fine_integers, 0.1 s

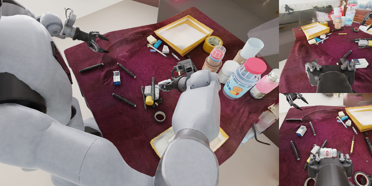R 492 -24 111, -4 61 -79, 100 6 0, 63. L 306 324 108, 79 -23 -57, -28 -96 -2, 90. Camera 204 -408 801, 19 47 -86, 93 -37 0
49224,-2375,11084,-17772,-18849,-6081,6255,30589,32408,10758,26502,-3950,13976,8980

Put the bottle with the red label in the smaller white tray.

50718,-9343,11203,-17077,-19291,-5963,5166,30589,32408,10758,26502,-3950,13976,8980
